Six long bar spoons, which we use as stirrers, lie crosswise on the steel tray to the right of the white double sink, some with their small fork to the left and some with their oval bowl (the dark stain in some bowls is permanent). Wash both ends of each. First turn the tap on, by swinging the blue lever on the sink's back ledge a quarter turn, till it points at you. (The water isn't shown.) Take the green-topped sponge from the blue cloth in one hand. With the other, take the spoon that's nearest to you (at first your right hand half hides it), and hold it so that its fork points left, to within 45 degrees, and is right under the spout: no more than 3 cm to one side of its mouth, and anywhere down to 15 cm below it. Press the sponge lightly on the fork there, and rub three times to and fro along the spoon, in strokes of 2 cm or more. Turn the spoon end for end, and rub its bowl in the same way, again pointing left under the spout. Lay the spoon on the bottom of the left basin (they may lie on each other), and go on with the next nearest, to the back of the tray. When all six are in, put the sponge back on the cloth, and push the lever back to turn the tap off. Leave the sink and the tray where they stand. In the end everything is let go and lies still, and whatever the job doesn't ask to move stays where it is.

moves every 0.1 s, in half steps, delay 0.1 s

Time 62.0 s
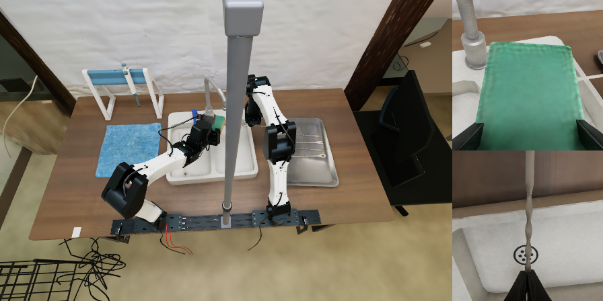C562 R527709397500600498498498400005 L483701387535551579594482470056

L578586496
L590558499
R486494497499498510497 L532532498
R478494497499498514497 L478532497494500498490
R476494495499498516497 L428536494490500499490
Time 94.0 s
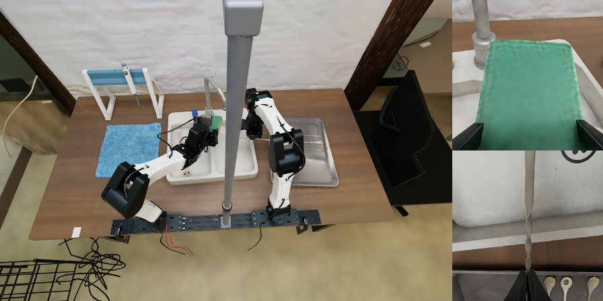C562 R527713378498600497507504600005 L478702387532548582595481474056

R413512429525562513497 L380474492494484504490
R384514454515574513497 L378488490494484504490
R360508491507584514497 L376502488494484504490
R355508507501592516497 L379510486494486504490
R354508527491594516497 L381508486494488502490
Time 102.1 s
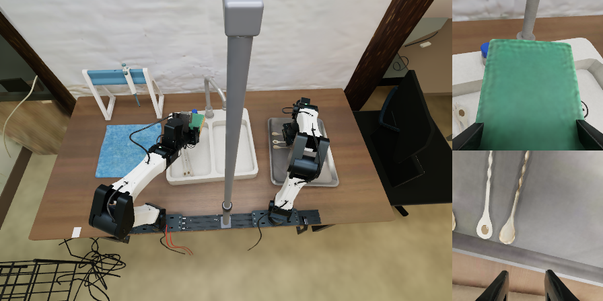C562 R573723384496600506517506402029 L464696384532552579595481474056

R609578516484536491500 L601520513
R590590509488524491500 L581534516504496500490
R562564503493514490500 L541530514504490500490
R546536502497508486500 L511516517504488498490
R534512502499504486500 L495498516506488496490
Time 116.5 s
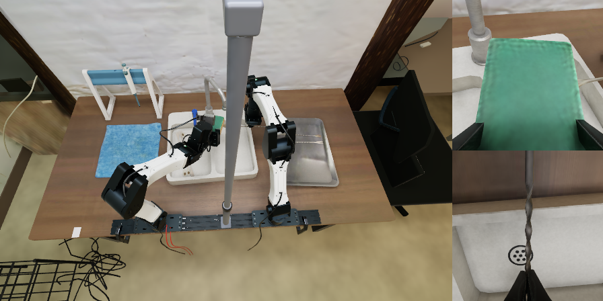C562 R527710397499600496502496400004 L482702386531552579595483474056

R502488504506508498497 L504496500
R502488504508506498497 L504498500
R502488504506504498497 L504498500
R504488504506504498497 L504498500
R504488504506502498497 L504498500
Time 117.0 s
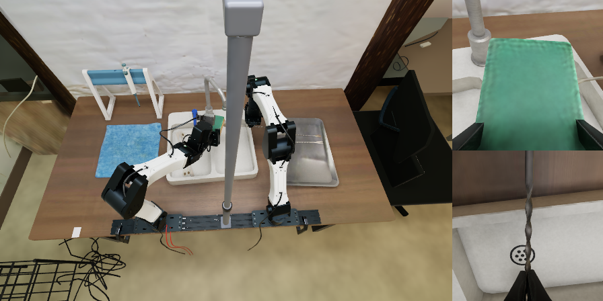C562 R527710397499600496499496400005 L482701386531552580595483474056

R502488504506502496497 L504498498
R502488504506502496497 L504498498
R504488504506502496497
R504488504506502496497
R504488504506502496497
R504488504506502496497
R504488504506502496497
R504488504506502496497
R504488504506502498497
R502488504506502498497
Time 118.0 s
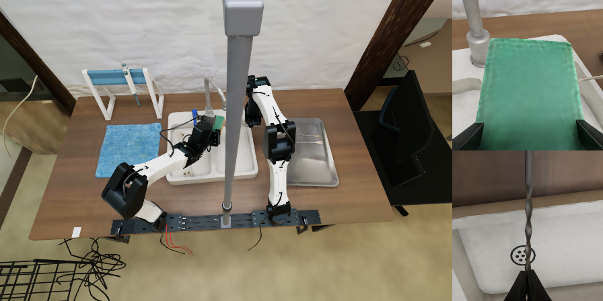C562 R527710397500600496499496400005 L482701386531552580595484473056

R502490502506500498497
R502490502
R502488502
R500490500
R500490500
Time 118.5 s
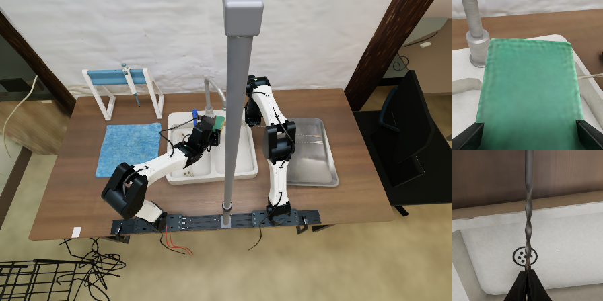C562 R527710397500600497498497400005 L483701386531552579595484473056

R500490500 L526544501
R502490500 L550588501
R502490500 L578592500
R502490500 L586564502
R488490495502498508497 L530536502498494498490
R478490495501498514497 L474534499492498500490
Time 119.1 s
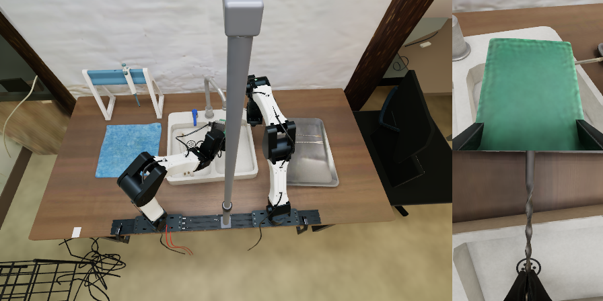C562 R530710398508600498497499400005 L494711386532548581595485472056

R476490493501498516497 L424538496490498503490
R478490495501498514497 L402542493488500505490
R486490495501498510497 L448542491486498509490
R494488494502500506497 L507538490485498511490
R496488494 L557532489485498511490
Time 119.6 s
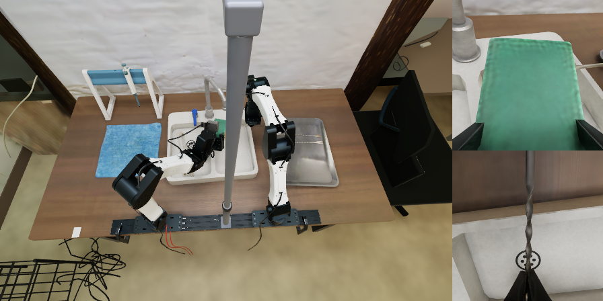C562 R528711398503600498498498400005 L487711387534545582594481472056

R496488494 L579528488485500511490
R494488492500500506497 L525534489486498509490
R494488492500498508497 L458544492486498509490
R494488494502498508497 L412548494486496509490
R494488496502500508497 L390550492486496509490
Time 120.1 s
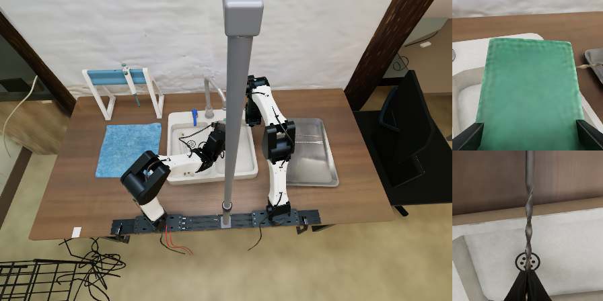C562 R528711398504600498498498400005 L496710386536545582593481469056

R496488496 L440546493483494511490
R496486494 L507538490485498511490
R498486494 L555532489485498511490
R496486494 L579528488485498511490
R494486494 L525534489486498509490
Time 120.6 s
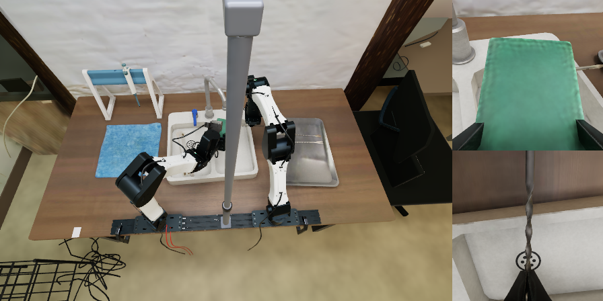C562 R528711398503600498498498400005 L492711387533545583594482472056

R494486494500498506497 L460542492486498509490
R494486496502498506497 L412548494486496509490
R494486496502498506497 L388550494486496509490
R496486496 L440546493483496511490
R498486496 L507538490485498511490
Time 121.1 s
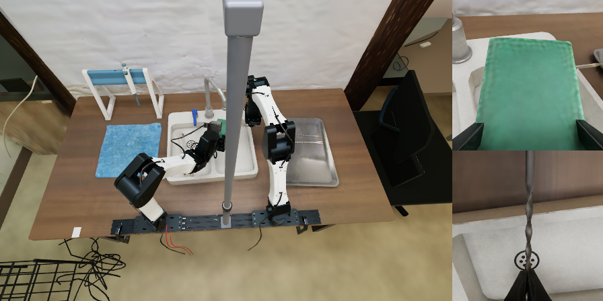C562 R528711398503600498498498400005 L489711387535545582594481471056

R498486496 L557532487485498513490
R498486496 L579528488485498511490
R494486496502500506497 L525534489486498509490
R494486496502500506497 L458542492486496509490
R495490478504494506497 L410510495486496509490
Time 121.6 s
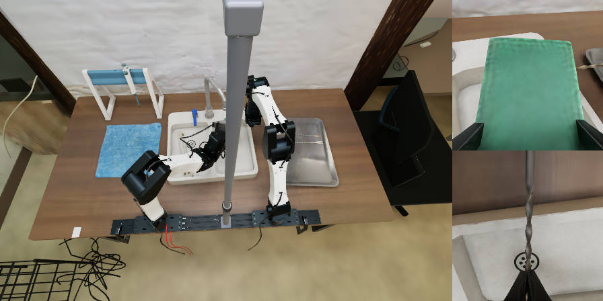C562 R528711398504600498498498400005 L498710386535545582594482469056

R494494458508490508497 L388478494486496509490
R496502414514478507497 L380454498485490511490
R496508386520466507497 L388440496490488507490
R476516377526450507497 L392450492492488506490
R458522390528438507497 L388458494492486506490
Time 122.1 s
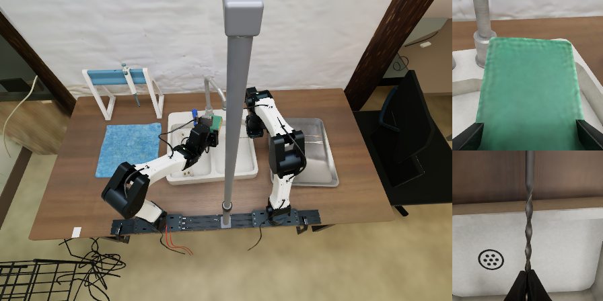C562 R528712379501600500508500400005 L478702387530549582595482476056

R416520426526418505497 L380474494492484506490
R384520450522404503497 L378488492492484504490
R359514485520396503497 L376504488492486504490
R354514499516394501497 L377514486492486504490
R353512519514396503497 L381514486494488504490
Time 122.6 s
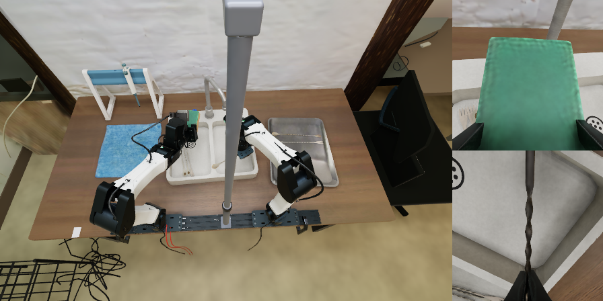C562 R508713362493599511560513421005 L454697387518550585598483489056

R346510536514396507497 L384508488496488502490
R347510548513398515497 L386504490498490500490
R349508554511400519497 L388502490498490500490
R351510562507400524497 L390502490498490500490
R351512564503400528497 L392502488498492500490
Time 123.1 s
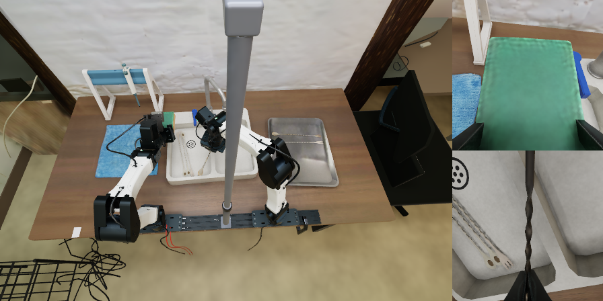C562 R478713368479597509593523472005 L428698386506552585598483503056

R355516563494400530497 L392502488500492500490
R359518555490400530497 L392504490498492500490
R411520525489426519497 L434504495
R464524494488452509497 L474502501
R510524470486474497497 L500492504502506500490
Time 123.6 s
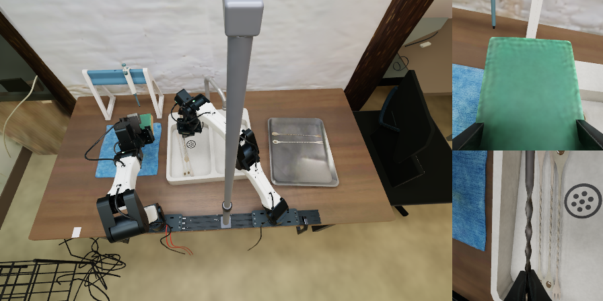C562 R449713383459591495588541523005 L406700384497553585598483514056

R509516482490486499497 L504486504502506500490
R502516496494492502497 L502488504
R498516502496496502497 L500488504
R498516504 L498488504
R498516506 L498488504
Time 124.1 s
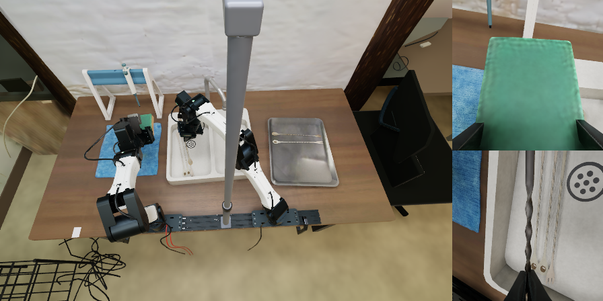C562 R450713379461591488587540528005 L407700384500553585598483511056

R498516506 L498488504
R498516506 L498488504
R498516506 L498488504
R498516506 L498488504
R498516506 L498490502
R500516506 L498494500
R502516506
R500514504
R500512504
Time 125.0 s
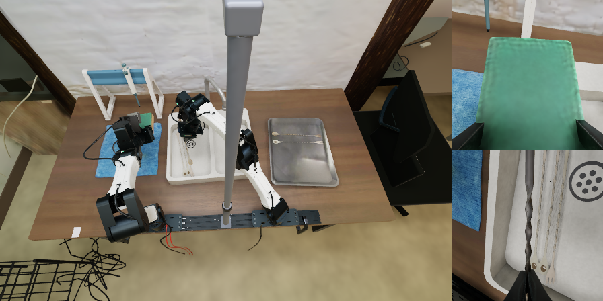C562 R450714379461591487587541528005 L407699385500552585598483510056

R500512504
R500512504
R500512504
R500512504
R500506504
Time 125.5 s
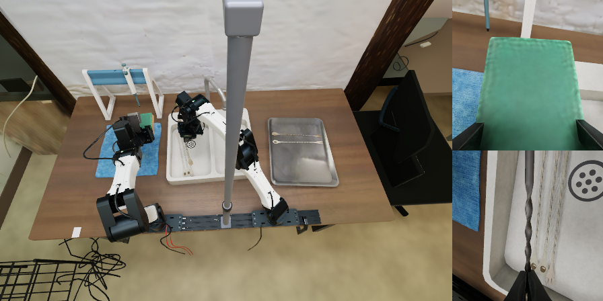C562 R450715379461591487587541528005 L407699385500552585598483510056

R500502504
hold
hold
R500522502504500494497
R500548504505500488497
R502596502509500474497
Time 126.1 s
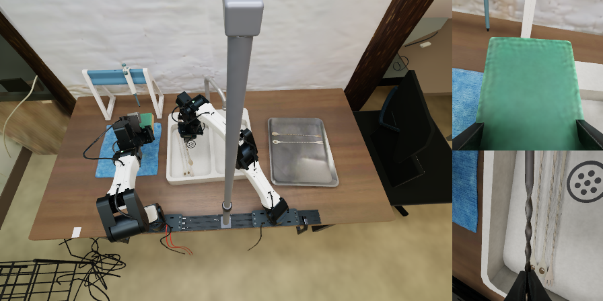C562 R450716380462591486587541528005 L407699385500552585598483510056

R504634502512500463497
R504644502514500461497
R500634500514500463497
R502596504515502473497
R504564508515502481497
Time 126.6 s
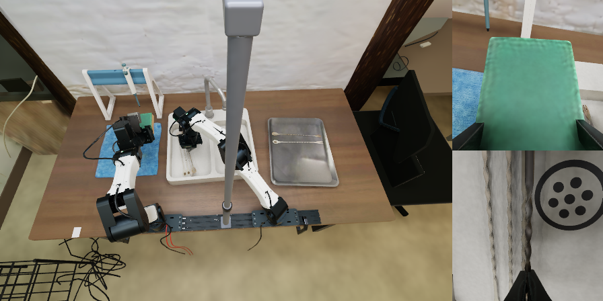C562 R451740379479597489592523531005 L407699385500552585598483510056

R506534508511504489497
R506528500507502490497
R506524494503502490514
R506524492500502492512
R507524490501502490509
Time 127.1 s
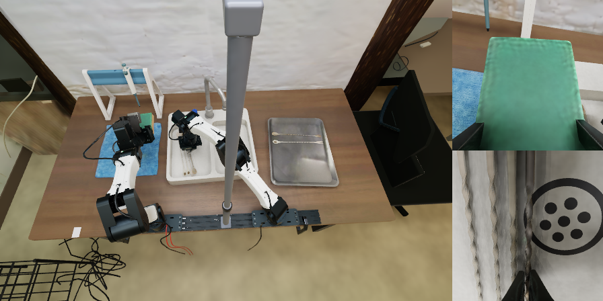C562 R451744382482598494593519531011 L407699385500552585598483510056

R505520490500502492500
R505516490500502492500
R505516490500502492500
R509490486500502494500
R511462481
R518410469500502498500
R524358459498504500500
R559340441504524500500
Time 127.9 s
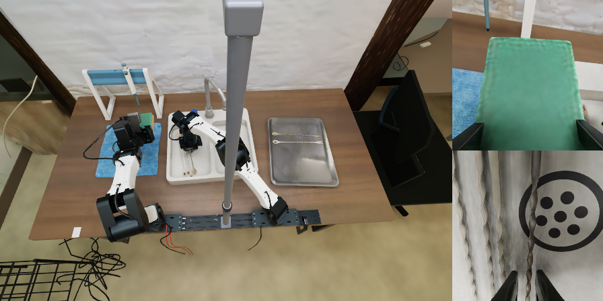C562 R452742380484598492594518530016 L407699385500552585598483510056

R588342428510544501500
R626388418512566495500
R634432435518580493500
R642472461520586491500
R647490479518586491500
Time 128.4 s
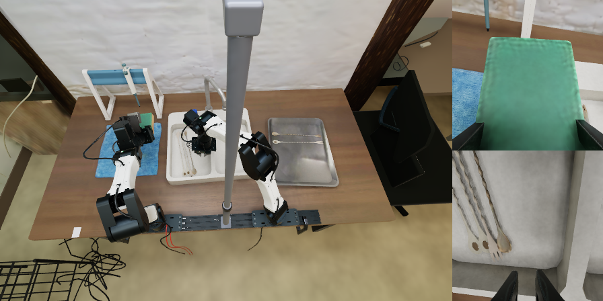C562 R474722363486599497599514503016 L407699385500552585598483510056

R656488506518582493506
R663484520518576495506
R667482527516568495505
R667486523512562495500
R667490527508558494500 L526500501500504500490
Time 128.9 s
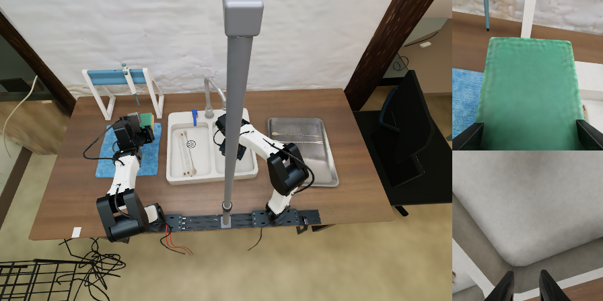C562 R506722362491599505589510456022 L407699385500552585598483510056

R667494529506556492500 L552498501500508500490
R664498536503556490500 L596496501500514500490
R662500540501554490500 L632498499500516498490
R658500550497554490506 L644506495496516498490
R653502562495554490506 L641514491494512498490
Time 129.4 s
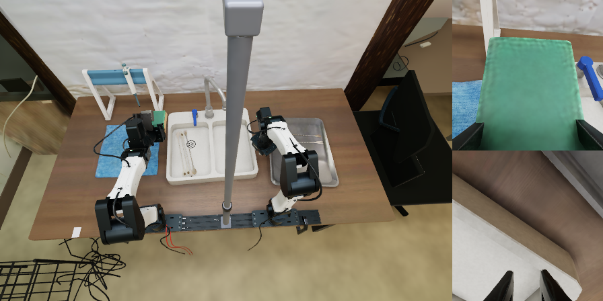C562 R540722370495600508562509422023 L425696386512550586599483496056

R651502572492556492505 L633518493492508498490
R649502570490556491500 L630516497494508500490
R647502564488558493500 L628512503494508500490
R643506559486560495500 L630510507496506500490
R628524547484554497500 L628508509498506500490
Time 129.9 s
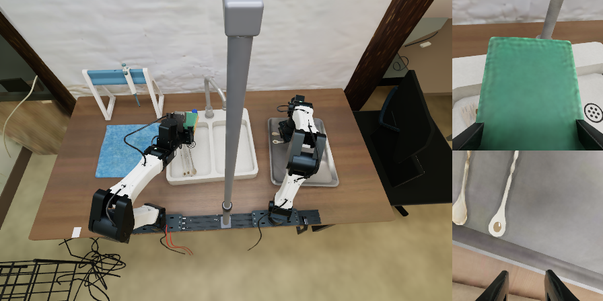C562 R571724389498600506527507404029 L457696385527552581596483479056

R614540536484546497500 L630508509500506500490
R585562518484530497500 L606526509500502500490
R566574511488520495500 L588540510
R536550500490510495500 L544536510500492498490
R522522501496506492500 L517522511502490498490
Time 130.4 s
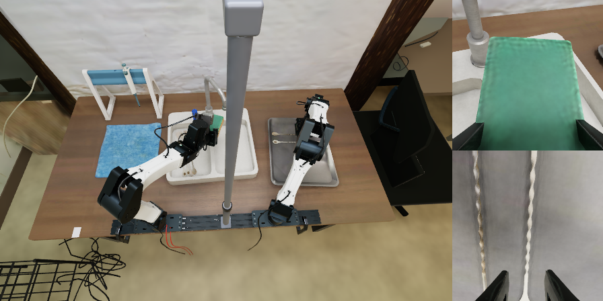C562 R590736397496600500504500400029 L482700385535554577594484469056

R514496503499504490500 L499502512504490496490
R512488503501504490500 L497500510504490498490
R512488499498504492500 L496506508502492498490
R510490497498504492500 L498508506500492500490
R510490497498504492500 L496508506500492500490
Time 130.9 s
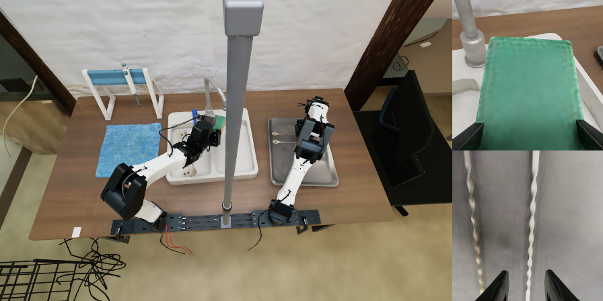C562 R591738398496600500503500400029 L483701385534552578594484470056

R510490497498504492500 L498510504500494500490
R510490495498504492500 L496510506500494500490
R508490494496504492500 L496510504500494500490
R508490494496504492500 L498510504500494500490
R508490494496504492500 L498510504
R508490494496502492500 L498510504500494500490
R508490494496502492500 L498510504500494500490
R506492494496502494500 L498510504500494500490
R504492492496502494500 L496510504500494500490
R504492492496502494500 L496510504500494500490
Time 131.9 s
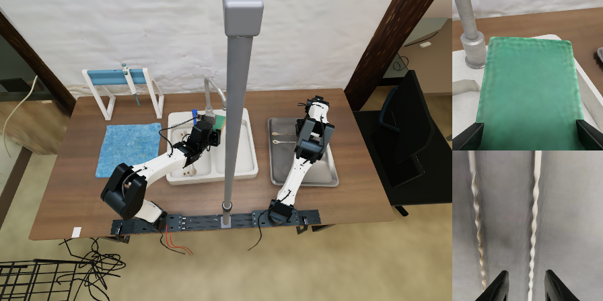C562 R592738398497600500503500400029 L483700386534552579594484470056

R504492492496502494500 L496512504
R504492492496502496500 L496514502
R504494492 L496514502
R504492494 L498514502
R502494492 L496516502
R502494492 L496514502
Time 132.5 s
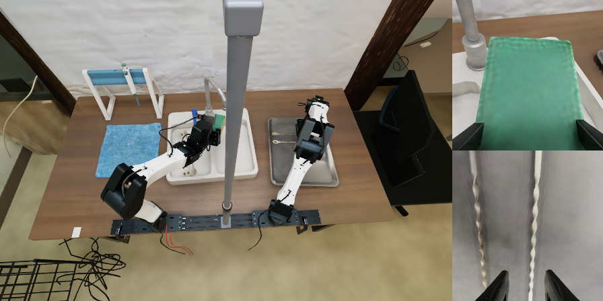C562 R592738398498600500503501400029 L483700386534551579594483471056

R502494492 L496514502
R502494492 L498514500
R502512492496502496500 L498516500
R502528492496504496500 L498516502
R502536492496504496500 L496516502
R501542490494502496500 L496516502
R501542490494502496500 L496516502
R503540490494502496500 L498516500
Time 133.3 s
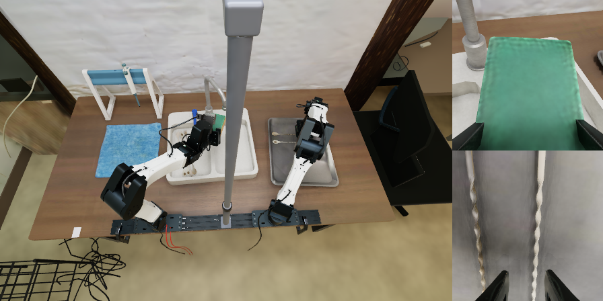C562 R592741399498600501502501400029 L483700386534551579594483471056

R501540490494502496494 L498516500
R501540490494502496494 L498516500
R501540490494502496494 L498514500
R501540488494500496500 L498514500
R501536490494500496494 L498514500
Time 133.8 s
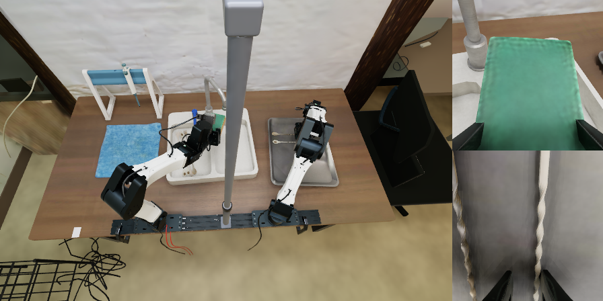C562 R592746398498600501501501400023 L483700386533551580594483471056

R501536488494500498495 L498516500
R499536488494500498481 L498514500
R499536490496500498482 L498514498
R500536492496500498495 L498510498
R499534490 L498512498
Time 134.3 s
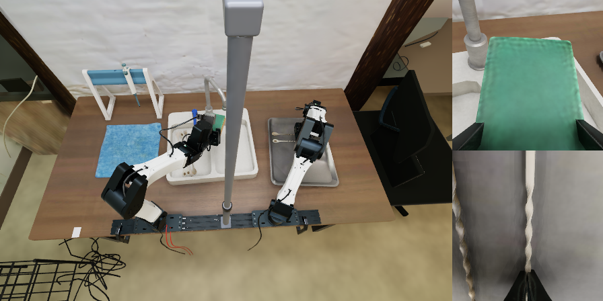C562 R593746398498600501501501400005 L483700386533551580594483472056

R499534488494500498500 L498510498
R499534488494500498500 L498510498
R499516488494500498497 L498512498
R499498488494500498497 L498510498
R493460486494496498497 L498510498
R489422487496492496497 L498512498
R463382482496472496497 L498510498
R443350475500452496497 L498512498
R415348474500416496497 L498512498
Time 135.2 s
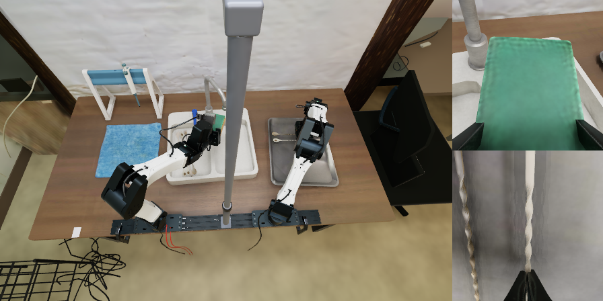C562 R591739397497600499506499400005 L483700386533551580595483472056

R397362475500388496497 L498512498
R393402477498368496497 L498512498
R399432475496360496497 L498512498
R409450477496358496497 L498512498
R415456484498356496497 L498510496
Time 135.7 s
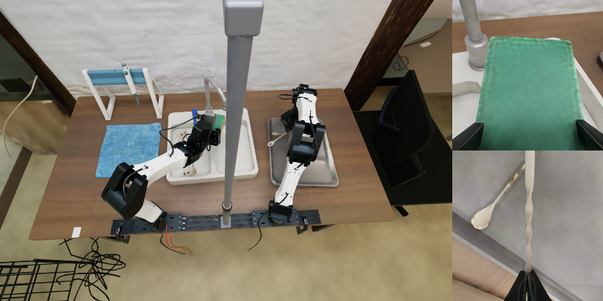C562 R571720397498600500569501428005 L483700386532551580595483472056

R415456488502354496497 L500510496
R414452492504352496497 L500508496
R416448494506352496497 L500506496
R416446496508352498497 L500504496
R418448496506352498497 L502504496
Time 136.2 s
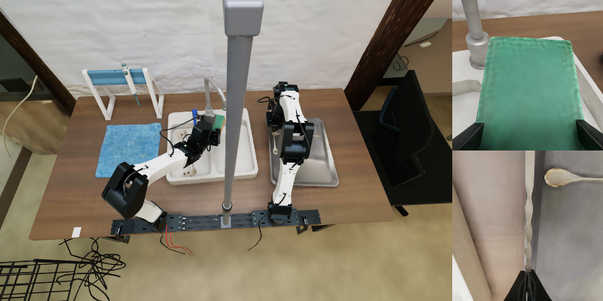C562 R553718397498600497600502508005 L483701386532551580595483473056

R418452494506352498497 L500504496
R416454494504350498497 L502504496
R416462490502350498497 L502504496
R416468490500352496497 L500504496
R419480488496352496497 L502504496
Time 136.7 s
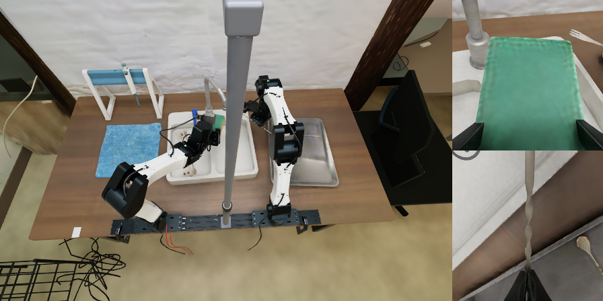C562 R535710399498600502554499584005 L483701386532551580595483473056

R447494487492394494497 L502504496
R475502485492434496497 L500504496
R497504482492468496497 L502504496
R505500482492484496497 L502504496
R505500484494492496497 L500504496
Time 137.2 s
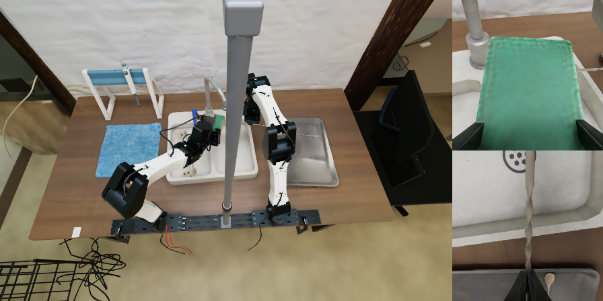C562 R525708399498600502504498600005 L483701386532551580595483473056

R505500484494496496497 L502504496
R505500486494496498497 L502504496
R505500486494498498497 L502504496
R505500486494498498497 L502504496
R503500486 L500504496
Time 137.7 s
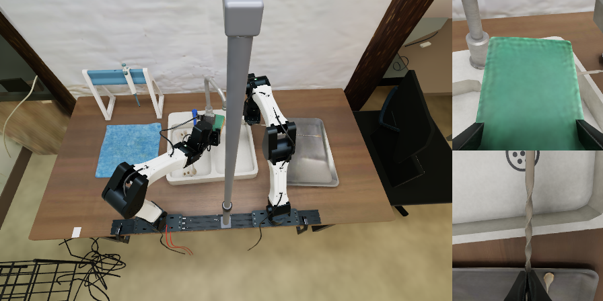C562 R526708399499600501502499600005 L483701386532551580595483473056

R503500488 L500504498
R503500488 L500504498
R503500488 L500504498
R503500488 L500504498
R503500488
R503500488 L500504498
R503500488 L500504498
R503500488
R503500490
R502500492
R502500496
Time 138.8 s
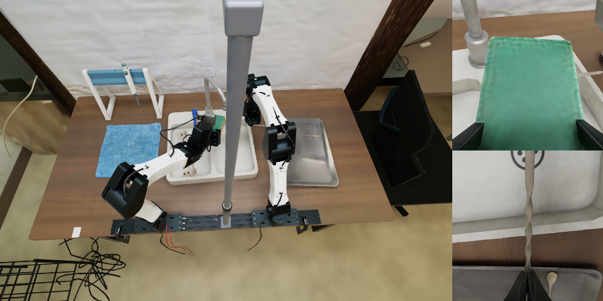C562 R526708398499600499502501600005 L483701386532552580595484473056

hold
hold
L524542497
L548584494500504498490
L578584494
L592550499
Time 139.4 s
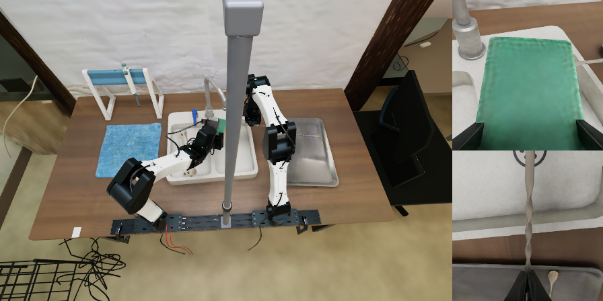C562 R527709397502600499502501600005 L487709386532551580595484472056

R482492495502498508497 L538532496
R474488497503498514497 L486526493494504500490
R466488494501496514497 L440528491492508500490
R468488494503498514497 L419530488490510503490
R476488497503498512497 L463530488488508507490
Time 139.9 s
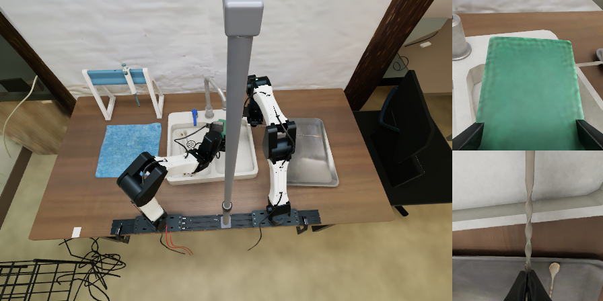C562 R529710398504600498503502600005 L490712386534546582594481472056

R488488497504500508497 L519528489487506511490
R492488496 L565526485487506511490
R492488494 L587522486488504509490
R492488494 L533528486486506509490
R488486493502498506497 L475536485486506509490
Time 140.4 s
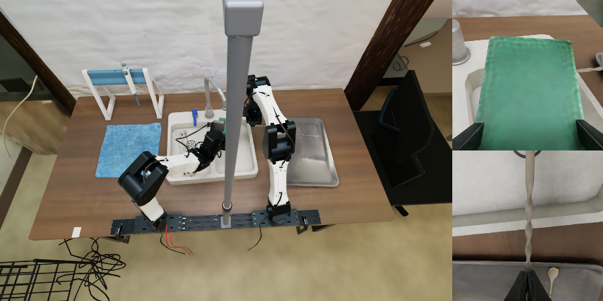C562 R528710398503600498502502600005 L495710387533545583594482473056

R488488495502498506497 L422540490486504509490
R488488495502500506497 L398544489486504509490
R492488498504500506497 L450540489485502511490
R496486498 L513534487485502513490
R496486498 L563528485487504513490
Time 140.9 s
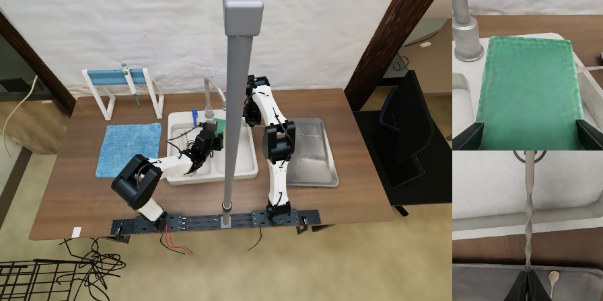C562 R527710398502600498502502600005 L486711387534545583594480473056

R496488496 L587524484487506511490
R492488496 L533530486488506509490
R490488495 L471536486486506507490
R490486497504500506497 L422540490486504507490
R490486497504500506497 L400544489486504509490
